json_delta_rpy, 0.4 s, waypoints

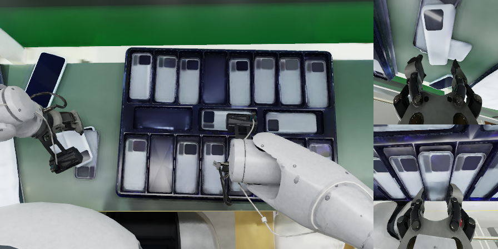R 202 -309 63, 1 0 -100, -4 -100 0, 53. L 308 139 45, 4 -14 -99, -40 90 -15, 65. Camera 151 -196 900, 19 3 -98, 0 -100 -3

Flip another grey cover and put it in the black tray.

{"right": {"position": {"x": -2.4, "y": 0.6, "z": -6.9}, "rotation": {"roll": 0.1, "pitch": 0.3, "yaw": 0.1}, "grip": 0.35}, "left": {"position": {"x": -0.8, "y": -1.7, "z": -14.7}, "rotation": {"roll": 0.0, "pitch": 0.5, "yaw": -0.2}}}
